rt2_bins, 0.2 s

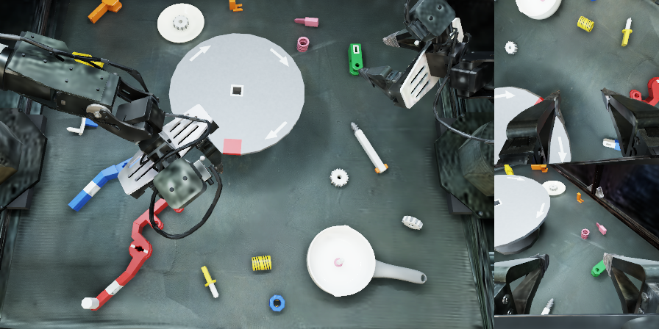R 141 -229 164, 54 61 -58, 78 -63 6, 65. L -74 51 148, -20 -43 -88, -62 75 -22, 52. Camera -263 -23 776, 33 1 -95, 2 -100 0

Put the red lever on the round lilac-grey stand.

0 128 128 128 128 128 128 0 107 155 106 149 109 81 55
